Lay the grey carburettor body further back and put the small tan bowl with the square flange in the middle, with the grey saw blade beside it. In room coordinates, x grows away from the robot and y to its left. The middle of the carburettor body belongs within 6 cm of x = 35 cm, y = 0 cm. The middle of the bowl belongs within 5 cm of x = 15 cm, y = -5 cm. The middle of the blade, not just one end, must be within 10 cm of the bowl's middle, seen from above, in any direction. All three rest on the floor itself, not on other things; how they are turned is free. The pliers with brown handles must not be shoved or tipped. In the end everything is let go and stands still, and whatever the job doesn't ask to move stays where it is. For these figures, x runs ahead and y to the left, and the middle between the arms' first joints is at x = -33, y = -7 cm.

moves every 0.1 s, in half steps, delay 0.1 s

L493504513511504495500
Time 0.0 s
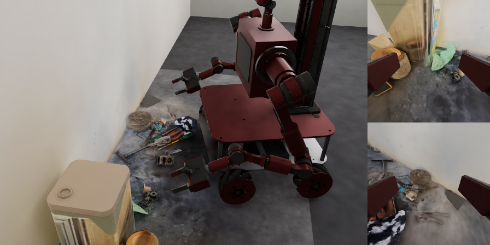C534 R490770752408539491478470593092e631747787 L493769541409541493491498600091e634760551

R502504502 L483502526521508492500
R502504502 L471506549536514484500
R502504502 L461510566551520475500
R502504502 L456510578556520468500
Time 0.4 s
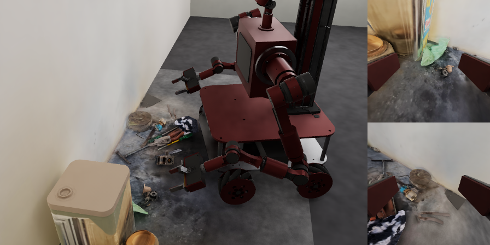C534 R490770752409539491478470593092e631747787 L488772551415551513498473596091e624760540

R502502502 L453512586556520462500
R502502502 L452512590549518457500
L457514588541514452500
L460514590530510447500
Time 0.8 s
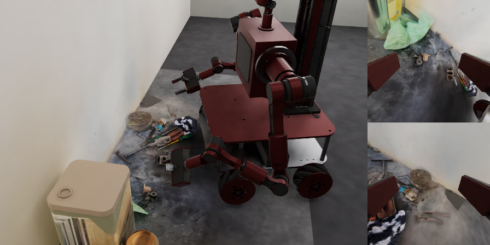C534 R490770752409539491478470593092e631747787 L480779570441567545492440580091e596757528

L462514591520508442500
L468512591508506441500
L472514592500504440500
L476518592490502443500
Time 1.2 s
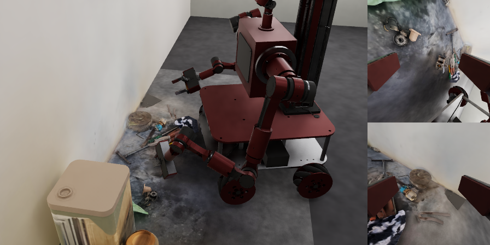C534 R490770752409539491478470593092e631747787 L475787592484585550463448577091e561747538

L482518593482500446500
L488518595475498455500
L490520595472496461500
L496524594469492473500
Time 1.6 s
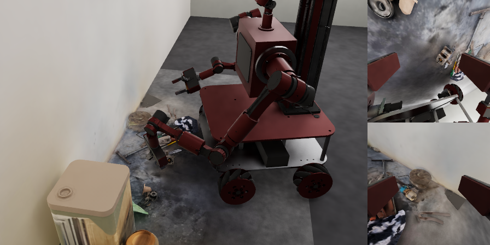C534 R490770752409539491478470593092e631747787 L474794611515594531446481582091e539733559

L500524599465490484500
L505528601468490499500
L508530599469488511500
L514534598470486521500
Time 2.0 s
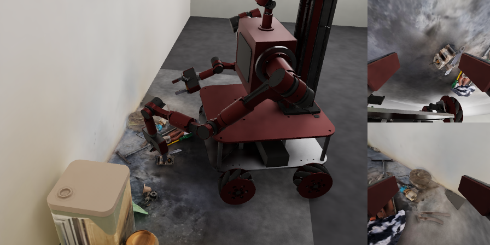C534 R490770752409539491478470593092e631747787 L476801628514599510439501579091e534724580

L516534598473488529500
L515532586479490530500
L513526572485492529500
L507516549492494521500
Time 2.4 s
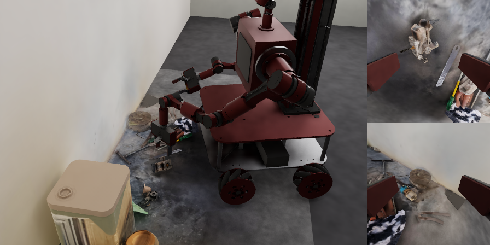C534 R490770752409539491478470593092e631747787 L479808645492599492432501573091e540725596

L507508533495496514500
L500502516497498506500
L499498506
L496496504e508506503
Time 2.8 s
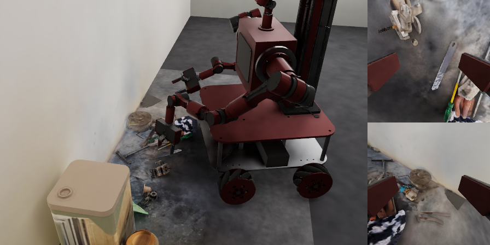C534 R490770752409539491478470593092e631747787 L480810649487598489431499572091e544725602

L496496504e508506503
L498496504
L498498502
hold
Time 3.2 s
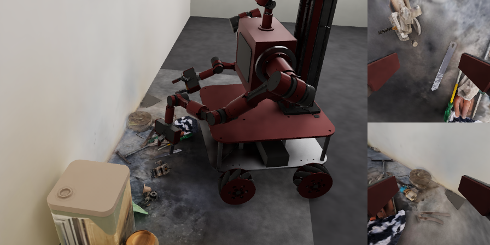C534 R490770752409539491478470593092e631747787 L480810649487598489431499572091e544726602

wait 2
L494500481500492502500
L488498461498484504500
L484500438494476503500
L480502423493468505500
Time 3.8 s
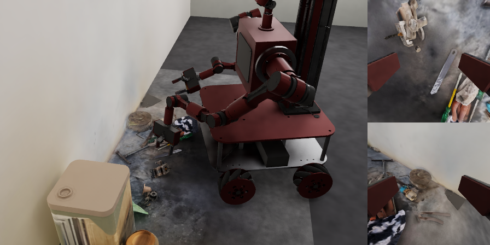C534 R490770752409539491478470593092e631747787 L478810642486598485423499563091e544728598

L478502423493470505500
L481502430494472503500
L487500448496480504500e503508490
L489498467496488504500e504506496
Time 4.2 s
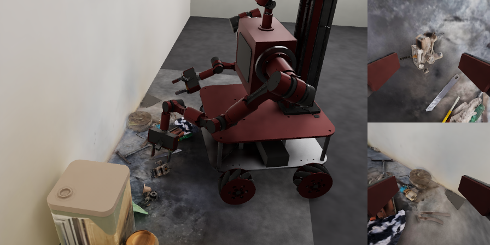C534 R490770752409539491478470593092e631747787 L473810626486596478411497546091e543730593

L497502486498494500500
hold
hold
hold
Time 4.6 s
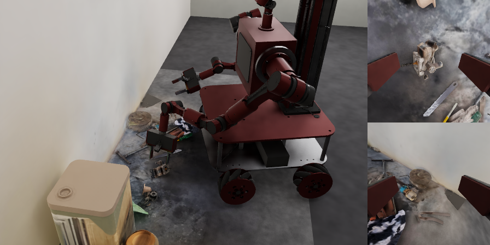C534 R490770752409539491478470593092e631747787 L473810625486596477410498544091e543730593

hold
L498516496500498498500
L499534494498498498500
L498540496
L496542496
L497544494502498502500
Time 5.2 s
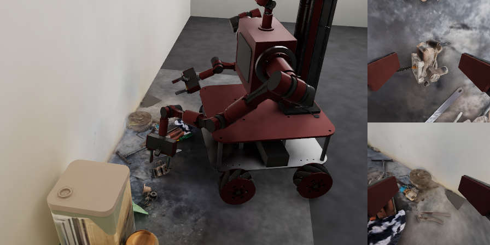C534 R490770752409539491478470593092e631747787 L472818624488596476410499544091e542728595

L497544494
L498536496502500502500
L496524498e502502502
L500514498
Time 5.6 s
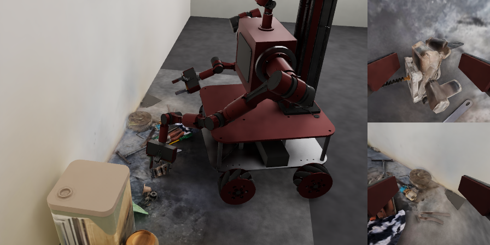C534 R490770752409539491478470593092e631747787 L472826622486596477410497543091e541726596

hold
L500500500500498502460
L500500500500498502460
L500500500500500500460
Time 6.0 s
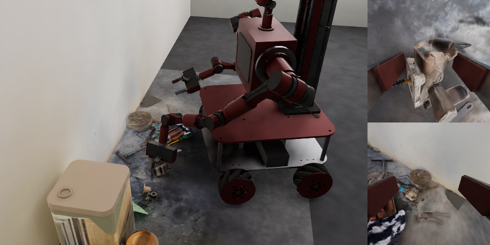C534 R490770752409539491478470593092e631747787 L472826622486596477409497542072e541726596

L500500500502500500460
L500500502502500500460
hold
hold
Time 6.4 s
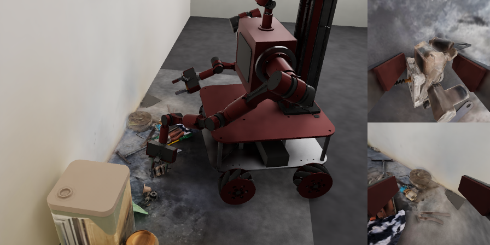C534 R490770752409539491478470593092e631747787 L472826622486596477410497543071e542727595

hold
hold
L498478502496518496490
L498458500491534491490
L488454497489542491460
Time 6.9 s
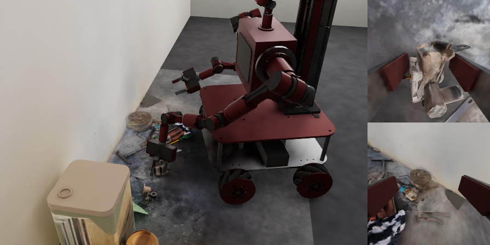C534 R490770752409539491478470593092e631747787 L472822622486596476416501554054e541727595

L476454497491548489460
L476468497493548491460
L478482498493548493460
L480490496495548491490
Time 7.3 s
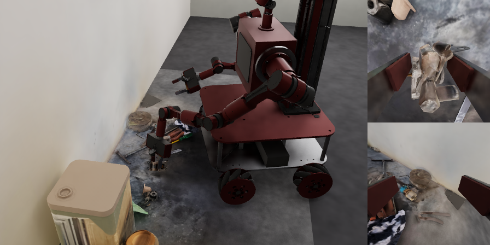C534 R490770752409539491478470593092e631747787 L468816622485596475443512581054e539726592

L476490497497548494490
L472492497496548496490
L472496495498548496490
L470496495498548496490
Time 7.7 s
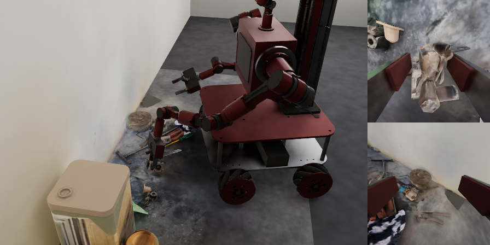C534 R490770752409539491478470593092e631747787 L463814622481596480479516596054e537725589

L468496495498548496490
L466496494500548498490
L466498494502548500490e498508478
L468498495502548500490e500508478
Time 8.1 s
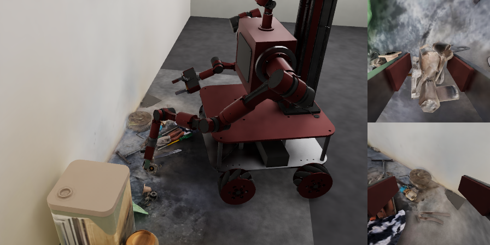C534 R490770752409539491478470593092e631747787 L455814620477597488518516597054e534725584

L470498495502548500490
L466496494502548502490
L466498494502548504490
L468498495501548506490
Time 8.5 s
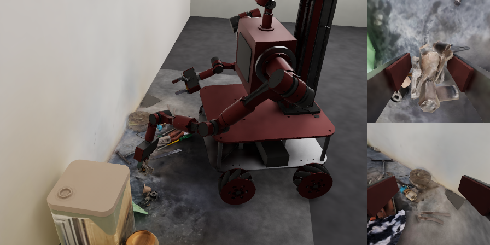C534 R490770752409539491478470593092e631747787 L449813620473596499553515583054e533725578

L470498495501548506490
L472500495501548506490
L474502495501548508490
L478504496501548512490e500506478
